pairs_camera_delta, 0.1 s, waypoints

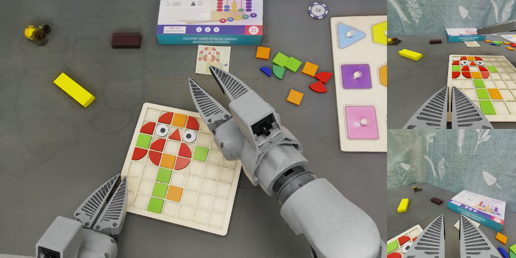R 20 -87 578, -45 -65 62, 85 -53 6, 34. L -139 103 615, 25 -61 75, 96 21 -15, 6. Camera 623, -9 -28 -96

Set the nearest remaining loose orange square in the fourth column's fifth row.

R: position x=+45 y=-22 z=+10 rotation rx=-1.1 ry=+1.8 rz=+14.5 grip=+1 | L: position x=+0 y=+0 z=-1 rotation rx=+0.1 ry=+0.3 rz=+0.5 grip=-4
